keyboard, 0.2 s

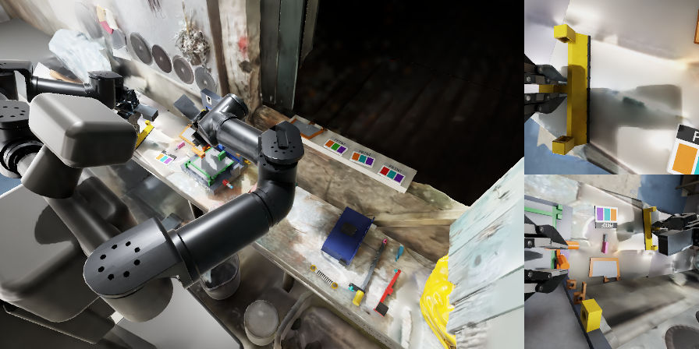R -217 690 736, -36 75 56, 64 -24 73, 28. L -538 805 890, -12 99 5, -30 1 -95, 10. Camera 824, 0 77 64, 100 0 0

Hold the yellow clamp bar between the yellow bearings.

L> r2 x10
